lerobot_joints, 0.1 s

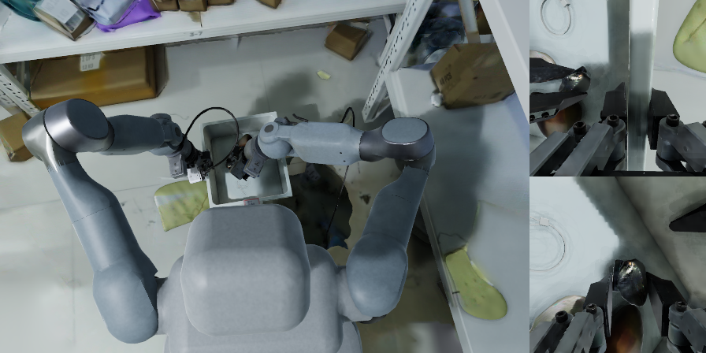R joints 15 63 -82 90 -4 -3 -33, 454 63 240, 14 47 -87, 47 74 48, 29. L joints -49 -69 134 -95 8 -19 2, 440 128 253, 3 -33 -95, -9 94 -33, 12. Camera -40 -23 1554, 32 -1 -95, -7 -100 -1
{"right_j1.pos": 15.0, "right_j2.pos": 62.7, "right_j3.pos": -82.4, "right_j4.pos": 90.4, "right_j5.pos": -4.5, "right_j6.pos": -2.5, "right_j7.pos": -33.2, "right_grip.pos": 28, "left_j1.pos": -48.7, "left_j2.pos": -68.7, "left_j3.pos": 133.9, "left_j4.pos": -95.1, "left_j5.pos": 7.9, "left_j6.pos": -18.6, "left_j7.pos": 2.0, "left_grip.pos": 12}

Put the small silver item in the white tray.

{"right_j1.pos": 16.0, "right_j2.pos": 64.0, "right_j3.pos": -83.3, "right_j4.pos": 89.7, "right_j5.pos": -5.7, "right_j6.pos": -1.0, "right_j7.pos": -34.7, "right_grip.pos": 0, "left_j1.pos": -48.7, "left_j2.pos": -68.7, "left_j3.pos": 133.9, "left_j4.pos": -95.1, "left_j5.pos": 7.9, "left_j6.pos": -18.6, "left_j7.pos": 2.0, "left_grip.pos": 0}
